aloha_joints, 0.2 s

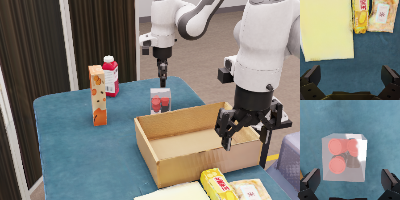R joints 7 -22 -35 -162 -21 142 -42, 327 -393 156, 0 0 -100, -21 -98 0, 85. L joints -1 -41 1 -153 0 112 44, 330 249 320, 0 -1 -100, -100 -1 0, 85. Camera 704 811 810, -23 -83 -51, -96 26 0
[-0.012, -0.715, 0.013, -2.664, -0.003, 1.947, 0.771, 1.00, 0.126, -0.389, -0.609, -2.834, -0.360, 2.484, -0.728, 1.00]

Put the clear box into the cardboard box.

[-0.012, -0.715, 0.013, -2.664, -0.003, 1.947, 0.771, 1.00, 0.178, -0.288, -0.631, -2.832, -0.312, 2.572, -0.717, 1.00]
